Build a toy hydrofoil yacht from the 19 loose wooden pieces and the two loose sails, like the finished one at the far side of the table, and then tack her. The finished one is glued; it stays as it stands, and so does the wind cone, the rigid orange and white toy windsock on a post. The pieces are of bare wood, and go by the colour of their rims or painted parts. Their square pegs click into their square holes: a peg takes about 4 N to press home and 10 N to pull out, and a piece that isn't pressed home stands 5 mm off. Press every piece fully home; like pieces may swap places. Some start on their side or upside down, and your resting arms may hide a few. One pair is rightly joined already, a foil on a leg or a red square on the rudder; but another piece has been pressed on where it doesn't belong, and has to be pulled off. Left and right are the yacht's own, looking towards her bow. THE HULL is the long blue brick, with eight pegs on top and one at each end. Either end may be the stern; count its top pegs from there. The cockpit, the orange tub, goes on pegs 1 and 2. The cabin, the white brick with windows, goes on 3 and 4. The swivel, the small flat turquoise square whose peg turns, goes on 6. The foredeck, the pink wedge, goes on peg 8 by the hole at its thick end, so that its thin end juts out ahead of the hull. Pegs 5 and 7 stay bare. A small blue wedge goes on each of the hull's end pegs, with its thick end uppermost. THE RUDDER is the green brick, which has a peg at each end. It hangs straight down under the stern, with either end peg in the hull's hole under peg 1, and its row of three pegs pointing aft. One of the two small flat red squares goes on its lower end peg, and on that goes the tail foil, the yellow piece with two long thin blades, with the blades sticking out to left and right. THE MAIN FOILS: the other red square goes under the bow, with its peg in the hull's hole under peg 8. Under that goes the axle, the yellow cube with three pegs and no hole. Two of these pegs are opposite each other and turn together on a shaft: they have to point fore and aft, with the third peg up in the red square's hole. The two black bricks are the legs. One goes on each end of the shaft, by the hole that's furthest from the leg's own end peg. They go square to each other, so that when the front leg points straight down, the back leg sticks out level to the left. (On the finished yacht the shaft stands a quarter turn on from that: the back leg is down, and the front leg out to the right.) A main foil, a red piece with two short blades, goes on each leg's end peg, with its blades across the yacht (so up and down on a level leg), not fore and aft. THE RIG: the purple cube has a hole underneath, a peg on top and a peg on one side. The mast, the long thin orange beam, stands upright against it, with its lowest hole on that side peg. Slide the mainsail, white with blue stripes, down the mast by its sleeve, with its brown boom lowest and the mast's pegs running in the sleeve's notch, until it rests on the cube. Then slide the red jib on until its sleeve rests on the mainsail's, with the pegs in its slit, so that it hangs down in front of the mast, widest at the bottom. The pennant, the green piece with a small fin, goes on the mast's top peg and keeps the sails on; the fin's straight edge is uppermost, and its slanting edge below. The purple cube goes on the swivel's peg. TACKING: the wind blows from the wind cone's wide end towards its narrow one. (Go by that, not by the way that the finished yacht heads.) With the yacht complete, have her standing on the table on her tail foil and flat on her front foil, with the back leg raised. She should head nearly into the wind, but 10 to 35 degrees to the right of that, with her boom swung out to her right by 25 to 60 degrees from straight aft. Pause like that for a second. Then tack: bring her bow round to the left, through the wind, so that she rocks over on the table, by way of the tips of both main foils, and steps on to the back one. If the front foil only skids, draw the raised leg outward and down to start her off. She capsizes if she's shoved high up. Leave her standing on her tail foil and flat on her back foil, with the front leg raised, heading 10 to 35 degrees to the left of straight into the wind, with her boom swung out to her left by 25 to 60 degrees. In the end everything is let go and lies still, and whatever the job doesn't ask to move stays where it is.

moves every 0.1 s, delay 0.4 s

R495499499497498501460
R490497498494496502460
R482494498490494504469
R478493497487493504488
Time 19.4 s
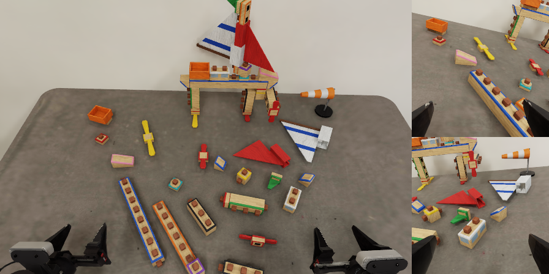C550 R577648313489521597599513509089 L439650315516526595596475491089

R474493497484492504500
R472493497482491503500
R469494498481491501500
R468495498482491500500
R467497498482491499500
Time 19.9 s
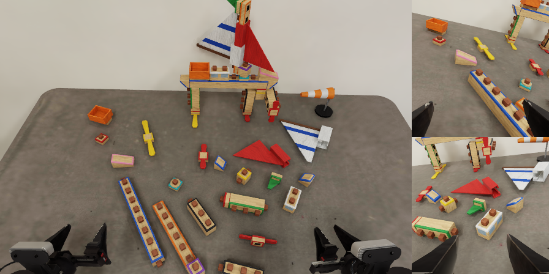C550 R568645312478536590597519516046 L439650315516526595596475491089

R465498497482491497500
R463499496483491495500
R463500495484492494500
R476501496489496496500
R476503495490496495500
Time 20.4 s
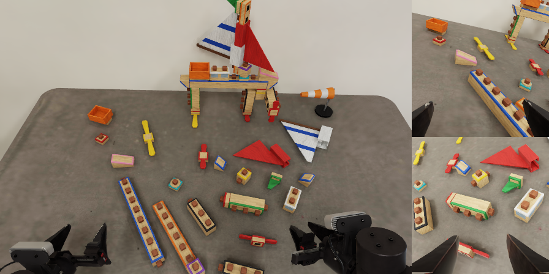C550 R552642312464561571593525526046 L439650315516526595596475491089

R471504494489494492500
R472504495491494493500
R473506492492495492500
R470506490492494491500
R469507489492494492500
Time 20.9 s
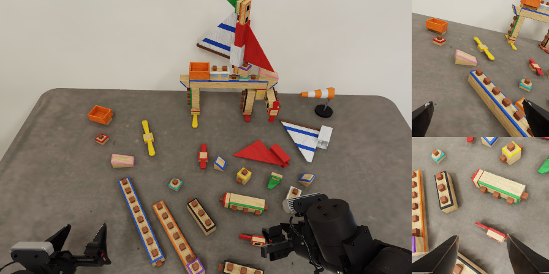C550 R537643310463577551592523532046 L439650315516526595596475491089

R471510488493495491500
R470511486493495490500
R472512486494495490500
R473513484495495490500
R475513483497495490500
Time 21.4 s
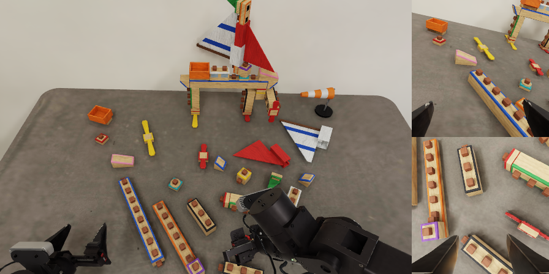C550 R522646306468587537590516540046 L439650315516526595596475491089

R481511486498496491500
R486510489498497493500
R488509491499498494500
R490509491499498494500
R492507493500498495500
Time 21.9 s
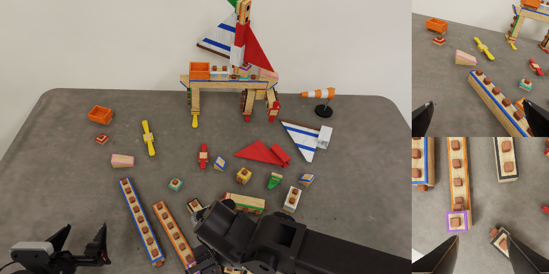C550 R508652299478594526588507548046 L439650315516526595596475491089

R496505496500499496500
R497505497
R497507498
R496508498500500497500
R496508498
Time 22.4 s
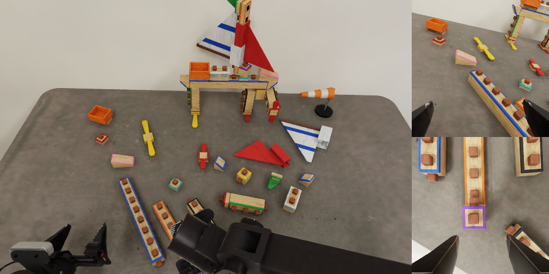C550 R503655296483596524586503551046 L439650315516526595596475491089

R496508498501499498500
R497505499
R499504500
R500503500
R501503500
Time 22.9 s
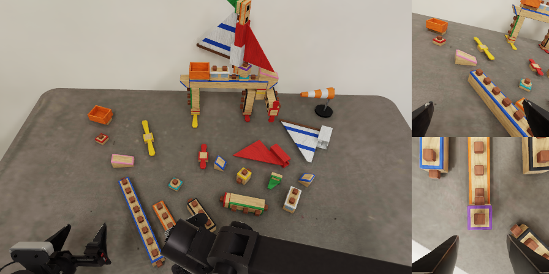C550 R502658294485596523586501552046 L439650315516526595596475491089

R501502500
R501502500
hold
hold
hold
hold
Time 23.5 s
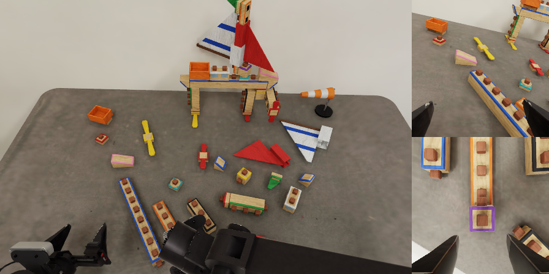C550 R501658294485596524585501552046 L439650315516526595596475491089

R499510502
R498518504
R497515505
R496511506
R496511505
R497513504
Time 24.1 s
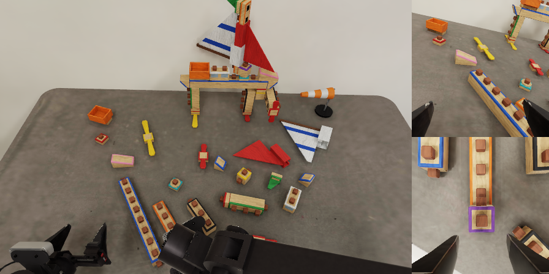C550 R502662295487596523585499552046 L439650315516526595596475491089

R497510504
R497506504
R498506503
R498507503
R498508503
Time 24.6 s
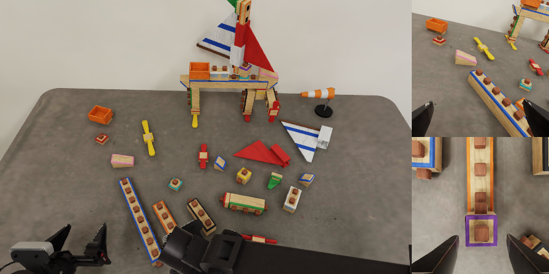C550 R501668296486596524585499552046 L439650315516526595596475491089

R497507503
R498504502499500500460
R499501501499500500460
R499500500499500500467
R499500500499500501469
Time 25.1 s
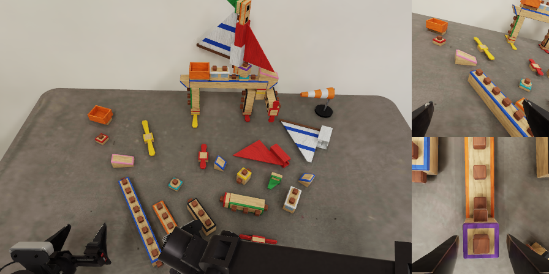C550 R500671297486596524585499552046 L439650315516526595596475491089

R499500500499500501469
R499500500499500501469
R499500500
R499500500
hold
hold
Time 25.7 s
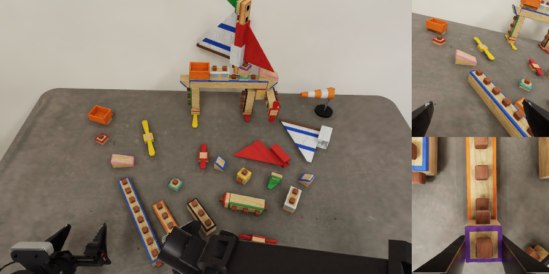C550 R500671297487596524585499552031 L439650315516526595596475491089

hold
hold
R501489500 L505496501500502497460
R501479501 L510491502500504494460
R508470509501504500490 L516483504500507490470
R515468516502507500490 L519478506501508488489
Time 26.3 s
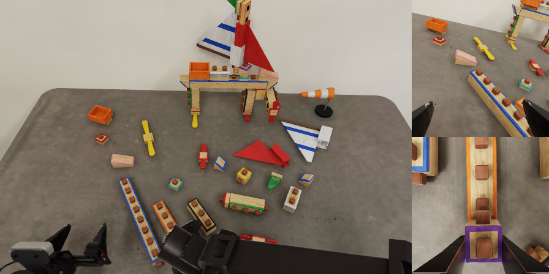C550 R500671297486596523586500552031 L439650315516526595596475491089

R517475516502508499490 L516481505501507490500
R519477517502509499490 L517481505501508490500
R522476519503511500490 L519480506500509489500
R521475519503511500490 L519480507500509489500
R522475519504511500490 L518480507500508489500
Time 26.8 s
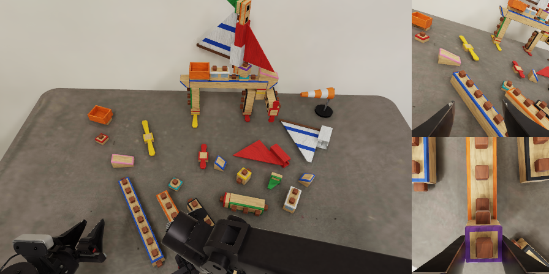C550 R504660302487596524589501546031 L446645317529526592590461482047

R525475519503512500490 L519481507499508489500
R527473521504514501490 L519480507499509488500
R527474523504516502490 L521480508498510487500
R527476524504518503490 L523479509497511487500
R521481519503514503490 L518482507498509490500
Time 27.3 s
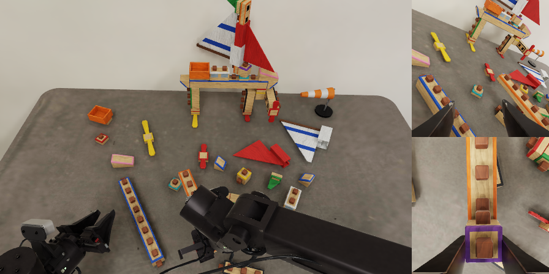C550 R513651309490596528595501532031 L453639319543523587581447474047

R515485520503514505490 L520483508498511489500
R512488524503516508490 L523483510496513487500
R506492529502518512490 L526482512494514486500
R498495531502517515490 L526482511494515486500
R491500533502515517490 L526486511493515486500
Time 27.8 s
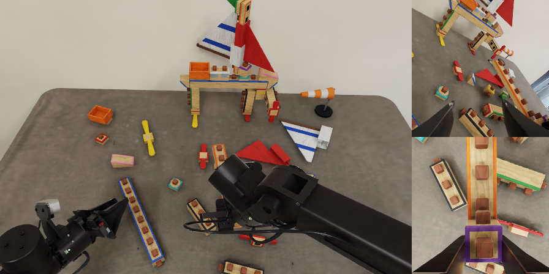C550 R523642318492594533599506510031 L462632322560519578565432466047

R488503534502514517490 L526489510493515487500
R485505534502512518490 L524492510492516488500
R483506534502511519490 L523494509492516488500
R482505534503509520490 L522498508491516489500
R482504533503508521490 L522500507491516490500
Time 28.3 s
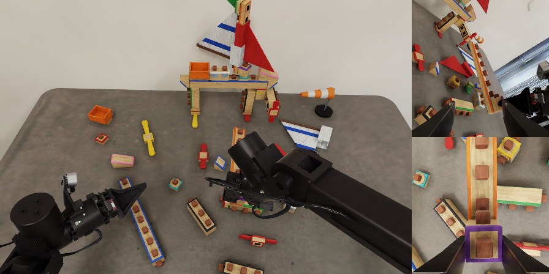C550 R523642332481591538595527485031 L474627328579513560541416464047

R482501531504507522490 L520503506491516492500
R482499530504505522490 L518505505491515493500
R482496528504503522490 L516507503492513494500
R482494525505502522490 L514508502493512495500
R483491520505500523490 L512508501494511496500
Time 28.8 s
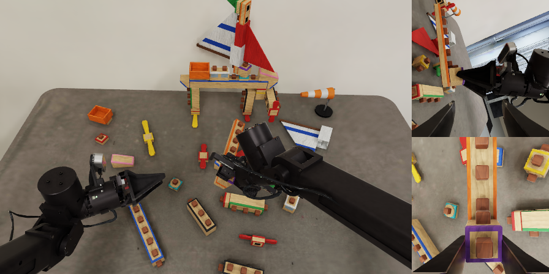C550 R517646346460581544580554473031 L484628332593508536519406473047

R484489518506498523490 L511508501495509497500
R485486514507496522490 L513507501496507498500
R486485510507495522490 L514505502497505498500
R488482505507493521490 L509503501
R490481501508492521490 L504501501
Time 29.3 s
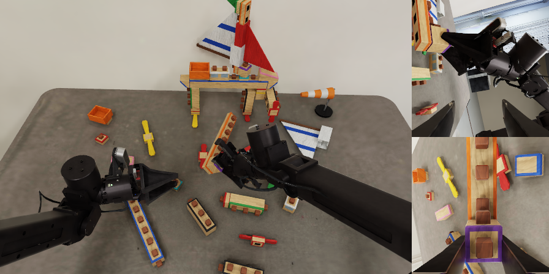C550 R511647356438561549556578473031 L491633333598504518508402483047

R493480496509491520490
R495480492509489519490
R498480487510488518490
R500480482510487517490
R503482478510486515490
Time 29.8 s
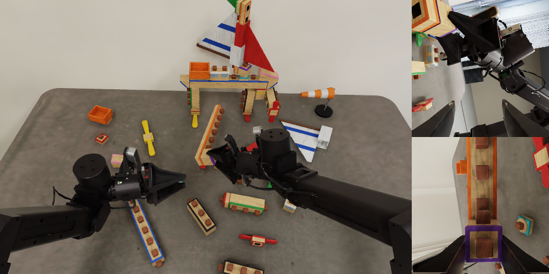C550 R507643357418534546531594485031 L494634333599503514505401485047

R505483476510486513490
R506486476510487511490
R505489478509489508490
R504491484507492505490
R503493487506494504490
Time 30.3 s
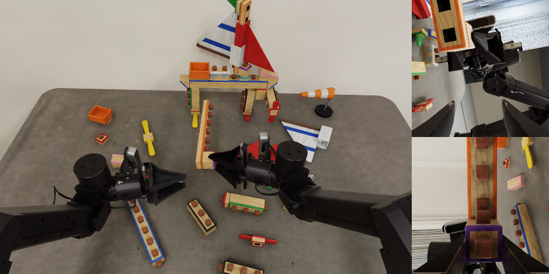C550 R508637349406508532509600500031 L494634334599503514505401485047

R503495488505495503490
R503497489504495502490
R502496491504496502490
R502497492504497502490
R502497491504497502490
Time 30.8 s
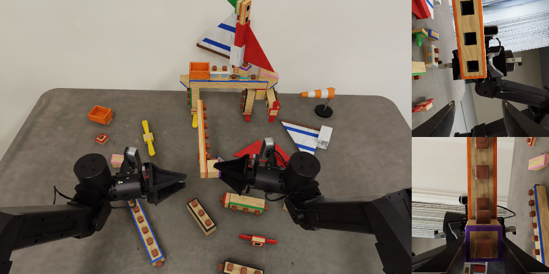C550 R510634341402498519500600509031 L494634334599503514505401485047

R502497491504497502490
R501497493503497501490
R501498497
R500498499
R500498500
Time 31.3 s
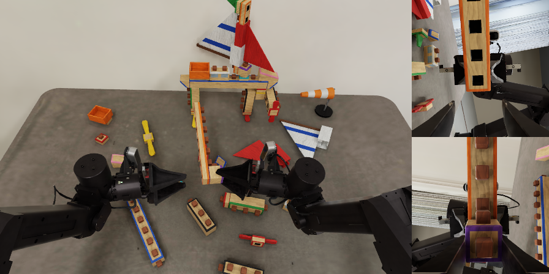C550 R510634337401495515497599512031 L494634334599503514505401485047

R500498500
R500498500
R500498500
hold
hold
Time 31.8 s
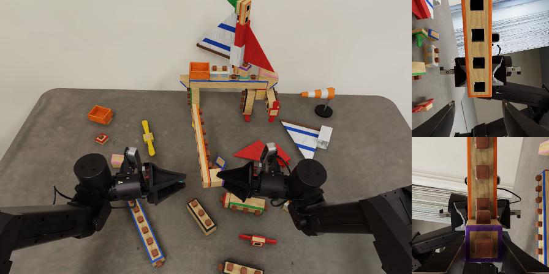C550 R511634336401495512497599512031 L494634334599503514505401485047

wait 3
L508500500
L516500500499499499500
L514500501
L511499503
L510499504
L511500503
